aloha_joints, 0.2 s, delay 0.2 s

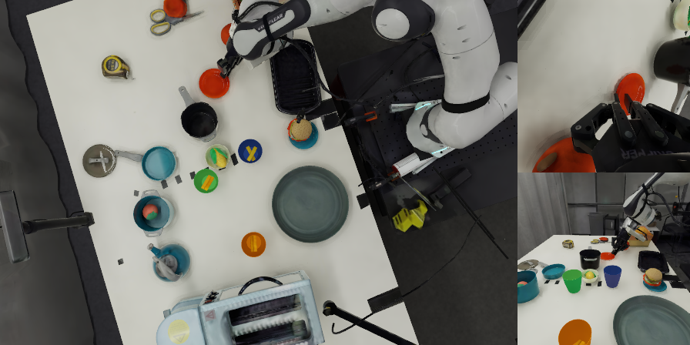R joints -70 53 30 -102 25 156 -10, 548 -402 26, 48 25 -84, 76 37 54, 18. Camera 586 53 1369, -3 -8 -100, -95 32 0
[-1.214, 0.919, 0.519, -1.786, 0.430, 2.723, -0.177, 0.20]

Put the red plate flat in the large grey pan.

[-1.203, 0.945, 0.516, -1.761, 0.429, 2.737, -0.182, 0.20]
